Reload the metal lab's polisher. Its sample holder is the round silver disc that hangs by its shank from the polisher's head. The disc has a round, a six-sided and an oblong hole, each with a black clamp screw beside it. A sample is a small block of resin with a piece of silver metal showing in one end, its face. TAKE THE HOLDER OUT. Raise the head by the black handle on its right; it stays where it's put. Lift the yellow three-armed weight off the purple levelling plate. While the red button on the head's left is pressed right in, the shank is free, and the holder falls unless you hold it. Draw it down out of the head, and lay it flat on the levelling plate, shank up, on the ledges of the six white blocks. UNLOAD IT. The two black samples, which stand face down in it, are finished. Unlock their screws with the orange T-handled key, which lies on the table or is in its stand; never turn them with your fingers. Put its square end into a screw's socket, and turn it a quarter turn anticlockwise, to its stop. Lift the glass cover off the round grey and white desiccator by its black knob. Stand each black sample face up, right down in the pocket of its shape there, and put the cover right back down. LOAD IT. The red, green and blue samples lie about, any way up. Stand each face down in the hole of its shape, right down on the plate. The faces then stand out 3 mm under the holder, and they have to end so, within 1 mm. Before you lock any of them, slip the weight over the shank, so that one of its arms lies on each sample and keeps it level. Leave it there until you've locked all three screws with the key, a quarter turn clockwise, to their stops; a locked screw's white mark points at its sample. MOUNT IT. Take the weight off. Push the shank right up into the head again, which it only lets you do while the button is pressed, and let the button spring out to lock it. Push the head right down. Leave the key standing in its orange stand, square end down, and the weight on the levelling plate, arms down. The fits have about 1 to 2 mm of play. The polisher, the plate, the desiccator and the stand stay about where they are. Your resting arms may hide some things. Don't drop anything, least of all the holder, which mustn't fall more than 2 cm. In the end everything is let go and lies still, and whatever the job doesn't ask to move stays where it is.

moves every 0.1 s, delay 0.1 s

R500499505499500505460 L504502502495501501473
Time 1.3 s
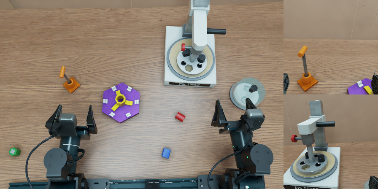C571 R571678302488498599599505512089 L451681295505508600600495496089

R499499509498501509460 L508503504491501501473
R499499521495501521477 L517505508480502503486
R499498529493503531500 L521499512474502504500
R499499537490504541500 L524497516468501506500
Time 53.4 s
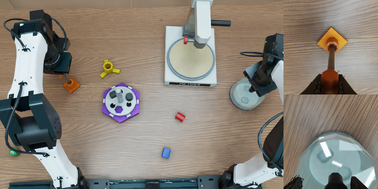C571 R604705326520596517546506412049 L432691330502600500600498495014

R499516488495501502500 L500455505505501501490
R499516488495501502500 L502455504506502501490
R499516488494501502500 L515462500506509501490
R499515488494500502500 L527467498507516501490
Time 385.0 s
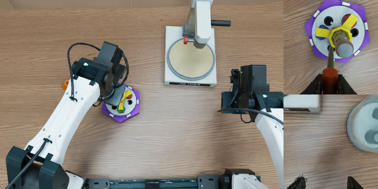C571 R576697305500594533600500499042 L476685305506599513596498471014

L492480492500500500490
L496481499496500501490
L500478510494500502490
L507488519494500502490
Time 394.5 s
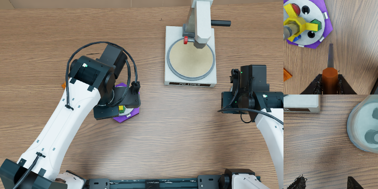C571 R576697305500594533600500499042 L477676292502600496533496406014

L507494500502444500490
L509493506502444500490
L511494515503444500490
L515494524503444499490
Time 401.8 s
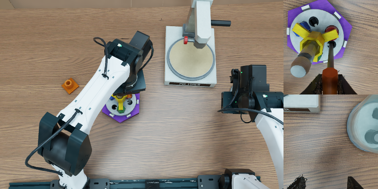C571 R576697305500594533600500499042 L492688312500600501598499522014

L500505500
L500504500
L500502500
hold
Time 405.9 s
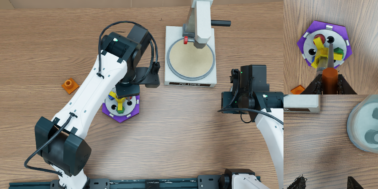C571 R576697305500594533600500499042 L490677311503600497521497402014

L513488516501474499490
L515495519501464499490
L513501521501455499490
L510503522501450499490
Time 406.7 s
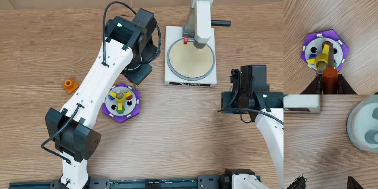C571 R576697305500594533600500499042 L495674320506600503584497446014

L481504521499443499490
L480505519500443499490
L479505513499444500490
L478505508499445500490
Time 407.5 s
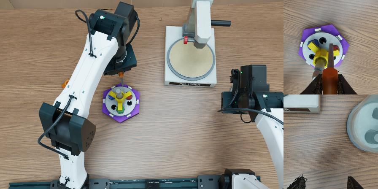C571 R576697305500594533600500499042 L484677324502600501591498542014

L490499494502470501490
L491500496504476501490
L493505498504484501490
L494510500503489501490
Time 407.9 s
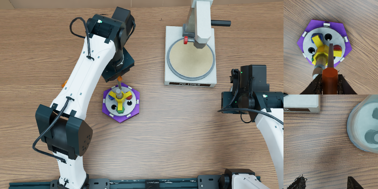C571 R576697305500594533600500499042 L483680322501600501578499562014

L494512501502493501490
L495513502502495502490
L495508502503497501490
L495504502503497501490
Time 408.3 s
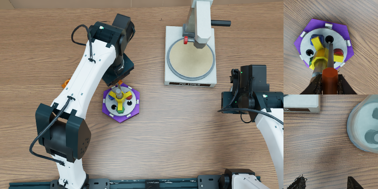C571 R576697305500594533600500499042 L483686322501600500576500565014

L495498502503498501490
L495495503504498501490
L495494504504498501490
L495494504503498501490
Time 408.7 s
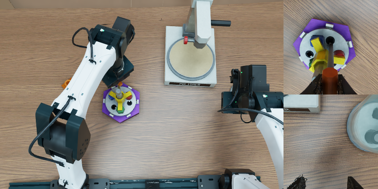C571 R576697305500594533600500499042 L483687321501600500576499565014

L496494504503498501490
L496494504503498501490
L496494504503498501490
L496494504503498501490
L496494504503498501490
L496494504503498501490
L497495503503498501490
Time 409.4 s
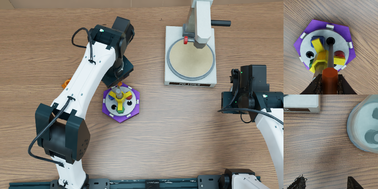C571 R576697305500594533600500499042 L482687321500600501575500566014

L499496503
L499497503
L500498502
L500498502
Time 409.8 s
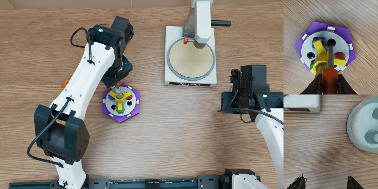C571 R576697305500594533600500499042 L481686321499600502574499567014

L500498502
L500498502
L500498502
L500498502
L500499501
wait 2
L499501501500503500490
L499502501500505500490
L498502501500505500490
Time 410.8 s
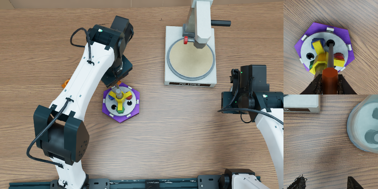C571 R576697305500594533600500499042 L481686322499600503575498567014

L499502499499504500490
L499502498499503501490
L499502498
L500502498
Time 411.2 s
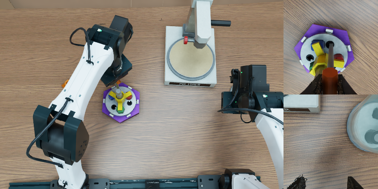C571 R576697305500594533600500499042 L481686322499600504575498566014

L500502498
L500502498
L500502498
L500502498
L500502498
L500502498
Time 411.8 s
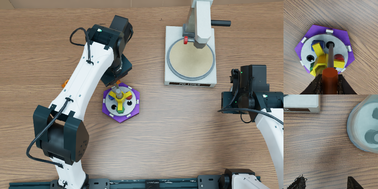C571 R576697305500594533600500499042 L481686322499600504576498565014

L500502498
L500502498
L500501499
hold
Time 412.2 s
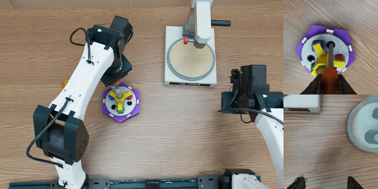C571 R576697305500594533600500499042 L481686322499600503577499564014

hold
L501501499
L502502498
L501502498
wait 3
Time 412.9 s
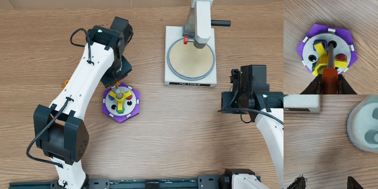C571 R576697305500594533600500499042 L481687322499600502577500564014

L502500501
L503501501
L502501501
L502500501
L502500501
L502500501
L502500501
L502500501
L502500501
L502500501
L502500501
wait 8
L501503500
L501505500
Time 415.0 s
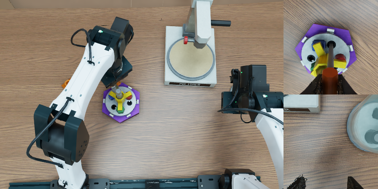C571 R576697305500594533600500499042 L481687322499600503577499564014

L500507498
L500508498
L500507499
L500504499
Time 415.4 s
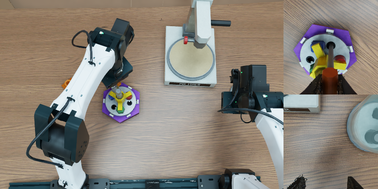C571 R576697305500594533600500499042 L481689322499600503577499564014

L500503500
L500502500
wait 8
L499513496495500501490
L499524492491500502490
L498522492492511502490
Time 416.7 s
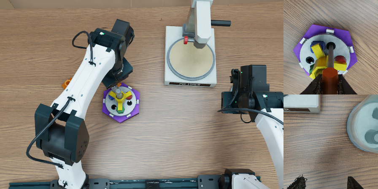C571 R576697305500594533600500499042 L481690322498600503577499564014

L498521493492522501490
L498521493492535501490
L498521492491544500490
L497521492491552500490
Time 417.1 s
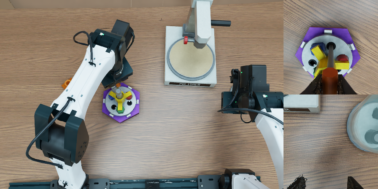C571 R576697305500594533600500499042 L481690321499600503590499544014

L497521492491558500490
L497521492491563499490
L497521493491565499490
L496521493491565499490
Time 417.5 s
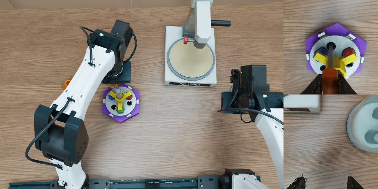C571 R576697305500594533600500499042 L481690321501600502599499489014

L495521494491564499490
L495521494491561499490
L495521494491559499490
L496521495491553500490
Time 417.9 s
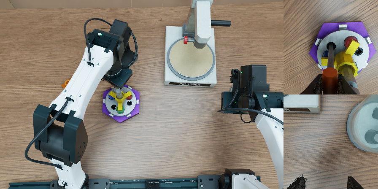C571 R576697305500594533600500499042 L480690321503600500576498435014

L495521495491548500490
L495521496491533500490
L496521496491521501490
L496520497491511501490
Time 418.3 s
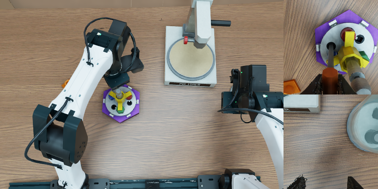C571 R576697305500594533600500499042 L480690321504600499549498413014

L496521497491507502490
L496521497491506502490
L496521497491506502490
L496520497492505501490
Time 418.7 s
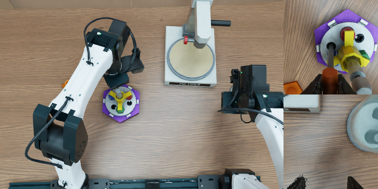C571 R576697305500594533600500499042 L480690321504600499547497412014

L496520496492505501490
L496521496491505502490
L496519495492503502490
L496518497493502501490
L497515497494497501490
L498511497495493501490
L499507498497488501490
L500503499499486501490
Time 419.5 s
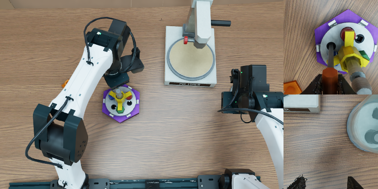C571 R576697305500594533600500499042 L480690321504600499551497414014

L500497499499486500490
L500492500500488500490
L501486503500492500490
L502479507501495500490
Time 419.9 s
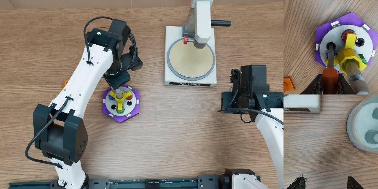C571 R576697305500594533600500499042 L480689321504600499561497421014

L503475507
L503476506
L500478505499498500490
L498479507499497500490
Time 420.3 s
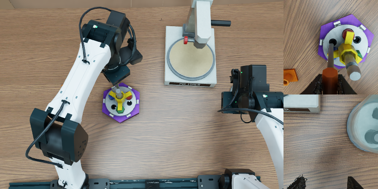C571 R576697305500594533600500499042 L480679322504600501563499423014

L487484511500491500490
L477489514501485499490
L460495515500477500490
L450499514499472500490
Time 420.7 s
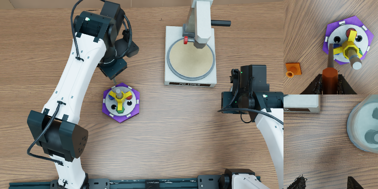C571 R576697305500594533600500499042 L474673325505600504572500431014

L444501511499470500490
L441501508499471500490
L440501504499473499490
L439500502499474499490
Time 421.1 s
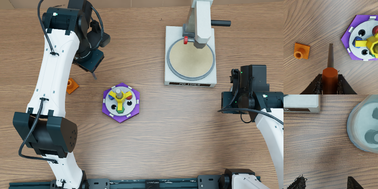C571 R576697305500594533600500499042 L455673328503600505590500457014

L442501502499476499490
L445501504500478499490
L457507506500483500490
L466515508499486499490
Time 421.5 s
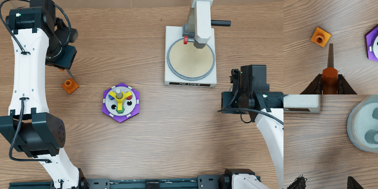C571 R576697305500594533600500499042 L437673328502600507598500481014

L480525508497492499490
L489531505494495498490
L495531501493497498490
L497526499494498498490
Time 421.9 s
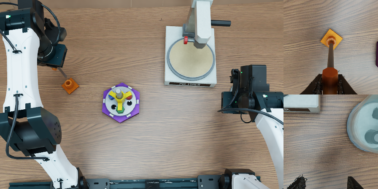C571 R576697305500594533600500499042 L433678330501600507599500487014

L497518498495499499490
L497513498496499499490
L497510499497499499490
L497510499496499499490
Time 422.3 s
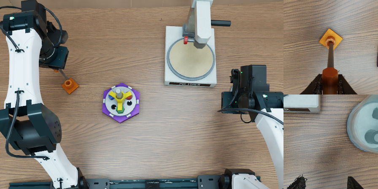C571 R576697305500594533600500499042 L433681330501600506599499487014

L497509499497499499490
L497509499497499499490
L497509499497499499490
L497509499497499499490
L497508499497499499490
L497508499497499499490
L498506500497499499490
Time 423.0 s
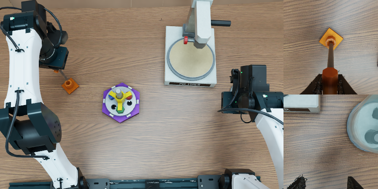C571 R576697305500594533600500499042 L432682330502600505599499487014

L499505500
L499503500
hold
hold
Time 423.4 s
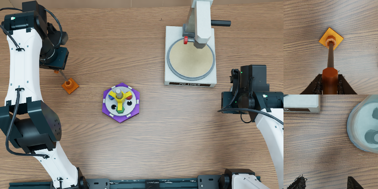C571 R576697305500594533600500499042 L432683330502600503599499488014

hold
L499503499
L498505499
L499506499
L500508498
L500508498
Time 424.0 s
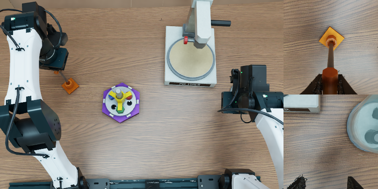C571 R576697305500594533600500499042 L432684330502600503599498488014

L500508498
L500505498
L500501498
hold
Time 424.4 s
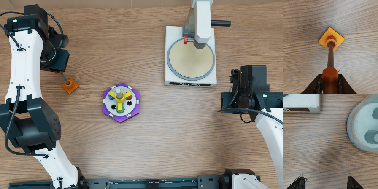C571 R576697305500594533600500499042 L432687330502600502599498488014

hold
hold
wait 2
L501497500
L501497500
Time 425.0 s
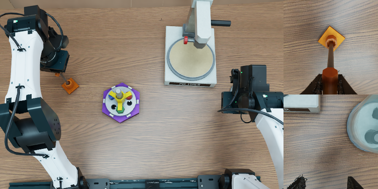C571 R576697305500594533600500499042 L432687330502600501599498489014

L500497500
L500497500
L500496500
L500496500
L500496500
L500496500
L500496500
L500496500
L500497500
L500496500
L500496500
L500496500
L500496500
L500496500
L500496500
L500497500
L500500500
L500503500
L501506500499500500490
L501508499
L501510499
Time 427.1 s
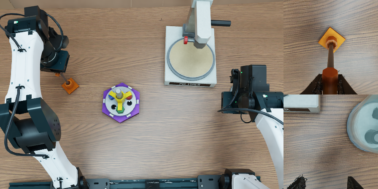C571 R576697305500594533600500499042 L432688330502600502599498489014

L501513499
L501511499
L501510500
L501511500
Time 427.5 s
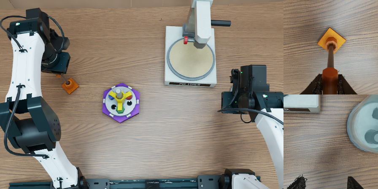C571 R576697305500594533600500499042 L432690330502600502599498489014

L501511500
L501508499
L501505499
L501505499
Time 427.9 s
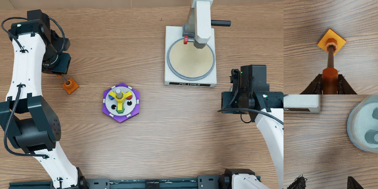C571 R576697305500594533600500499042 L432692330502600502599498489014

L501505499
L501505500
L501504500
L501504500
L501504500
L501504500
L501504500
L501504500
L501504500
L501504499
L501503500
L501503500
L501502500
L501502500
L501502500
L501502500
L501502500
L501502500
L501502500
L500502500
L500502500
L500502500
L500502500500500500525
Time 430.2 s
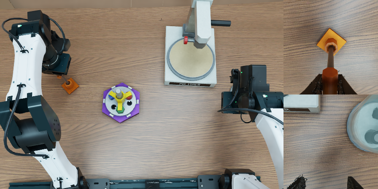C571 R576697305500594533600500499042 L432692330502600502599498489014

L500502500500500500525
L500502500499500500519
hold
hold
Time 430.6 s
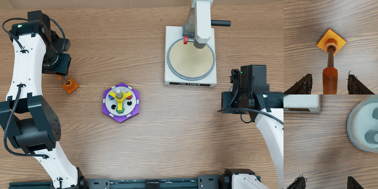C571 R576697305500594533600500499042 L432693330502600502599498489037

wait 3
L500491503501500500500
L499482505503500500500
L502471505504502500500
L505466503504505500500
L516470499504515499500
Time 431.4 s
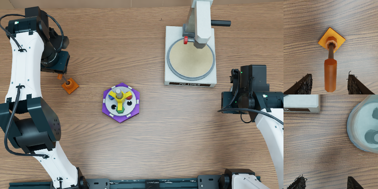C571 R576697305500594533600500499042 L432686330502600502599498488037

L527476496505524499500
L543484489505536497525
L552486483506543496525
L556490479506548495512
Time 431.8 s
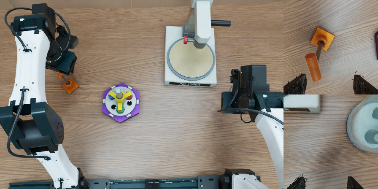C571 R576697305500594533600500499042 L442683327504600501592497461061

L556493481507550494500
L556496480506551493500
L557496479506551493500
L557496479506551493500
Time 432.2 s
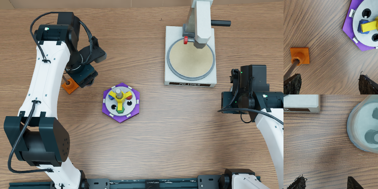C571 R576697305500594533600500499042 L458684321509600501562495422062

L557496479506551493500
L550501481506546493500
L545506483505540493500
L532513486504529494500
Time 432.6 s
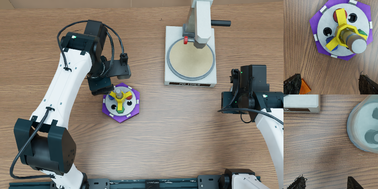C571 R576697305500594533600500499042 L474687316514599498520495402062

L524518489503520495500
L515516490502511496500
L510512491501507497500
L507504493501504497500
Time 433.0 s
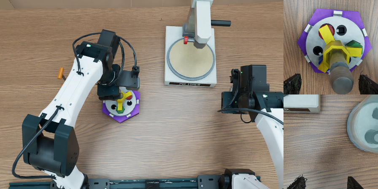C571 R576697305500594533600500499042 L478695314515599496506496400062

L506498495502503496500
L506495496502503496500
L506494496502503496500
L506493496502503496500
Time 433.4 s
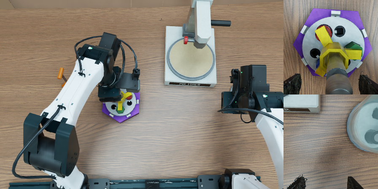C571 R576697305500594533600500499042 L478696314515599496505495400062

L506493497502503497500
L506493496502503497500
L506493497502503497500
L506493497502503497500
L506493497502503497500
L506493497502503497500
L506493497502503497500
L505493497502502497500
L503495497502501497500
L502498498
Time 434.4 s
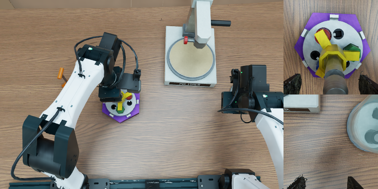C571 R576697305500594533600500499042 L480694314517599498503497400062

hold
hold
hold
L501504500
L501506500
